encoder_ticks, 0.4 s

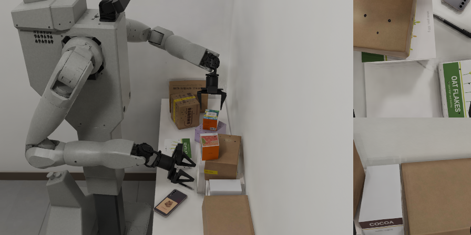R joints 31 -4 -4 126 -5 -26 0, 443 -256 273, 93 -1 -36, -1 -100 -1, 89. L joints 43 53 -55 -111 9 46 66, 506 116 350, 1 -46 -89, -100 -4 0, 89. Camera 505 -1542 1421, -8 82 -56, 100 10 0
2402,2006,2008,3485,1989,1751,2050,89,2539,2656,1426,791,2149,2568,2802,89

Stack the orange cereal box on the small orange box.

2402,2006,2008,3485,1989,1751,2050,89,2517,2600,1453,770,2175,2628,2753,90
